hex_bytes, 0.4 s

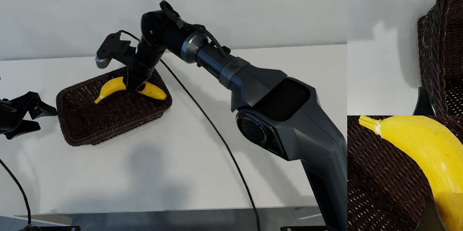R -129 451 377, -42 90 11, 27 0 96, 37. L -333 429 260, 28 87 42, 81 -44 38, 55. Camera 569, -4 86 52, 100 4 0

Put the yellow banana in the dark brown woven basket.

7F67FD87E81B7F27E8B47800800800800800800730
